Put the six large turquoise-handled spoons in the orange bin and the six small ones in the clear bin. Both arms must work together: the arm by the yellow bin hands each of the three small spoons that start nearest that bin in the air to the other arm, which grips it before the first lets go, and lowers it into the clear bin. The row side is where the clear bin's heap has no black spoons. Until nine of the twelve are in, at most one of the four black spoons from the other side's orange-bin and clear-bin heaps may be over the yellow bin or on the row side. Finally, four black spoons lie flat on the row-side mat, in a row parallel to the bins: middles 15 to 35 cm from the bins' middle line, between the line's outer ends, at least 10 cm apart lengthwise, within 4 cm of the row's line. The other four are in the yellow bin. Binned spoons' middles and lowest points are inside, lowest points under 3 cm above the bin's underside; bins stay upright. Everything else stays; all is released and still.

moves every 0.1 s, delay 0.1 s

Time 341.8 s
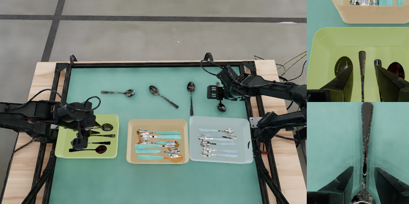C565 R574746371486594530599515499023 L439729326561579502501501400026

R501486500
R501486500
R500486499
R500486499
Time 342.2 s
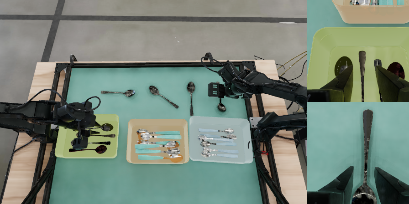C565 R574740371486594530599515499023 L439729326561579502501501400026

R501486500
R501486500
R501486500
R500486499
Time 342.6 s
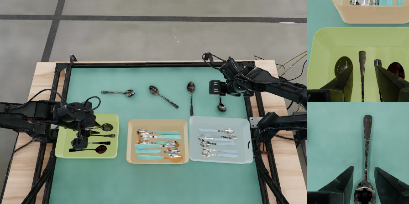C565 R574735371486594530599515498023 L439729326561579502501501400026

R500486500
R500486499
R501485500
R501491500
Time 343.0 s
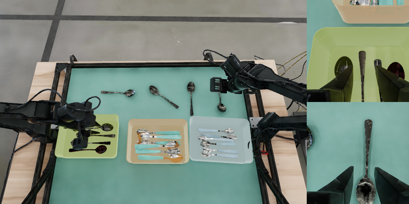C565 R574729371486594530599515498023 L439729326561579502501501400026

R500497500
hold
hold
R496499496501497501500
R485497486502490502500
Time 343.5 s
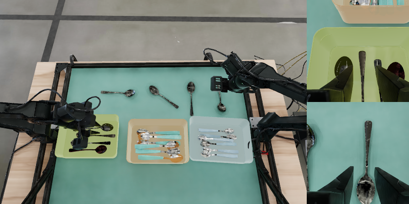C565 R573728371485594530599515500023 L439729326561579502501501400026

R473494473502483503500
R468492463503477503500
R469491459503476504500
R476493463502479503500
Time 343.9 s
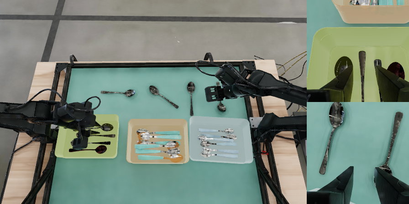C565 R561725358472592528594520529023 L439729326561579502501501400026

R486495474501487502500
R495498489500495501500
R499500498
hold
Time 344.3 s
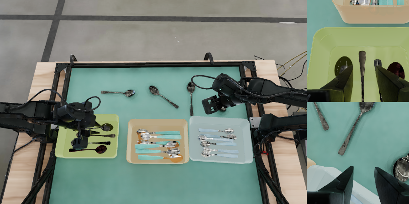C565 R558724352468591525590521539023 L439729326561579502501501400026

hold
hold
hold
hold
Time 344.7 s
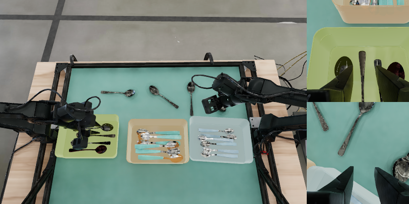C565 R558724352468591525590521539023 L439729326561579502501501400026

hold
hold
hold
hold
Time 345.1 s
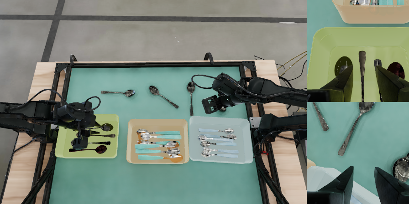C565 R558724352468591525590521539023 L439729326561579502501501400026

hold
hold
hold
hold
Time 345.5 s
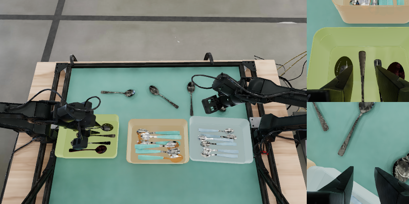C565 R558724352468591525590521539023 L439729326561579502501501400026

done
